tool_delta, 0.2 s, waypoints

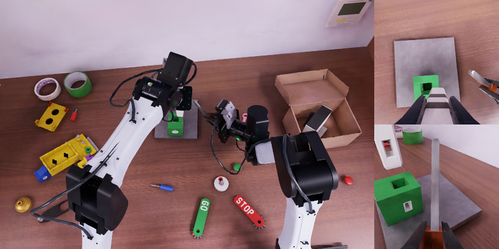R 52 830 464, -81 24 53, 55 0 84, 14. L -43 718 466, 10 85 51, 99 -5 -11, 20. Camera 919, -2 88 47, 100 2 0

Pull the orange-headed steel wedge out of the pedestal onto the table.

R499499496499500501486 L489484528509497495480
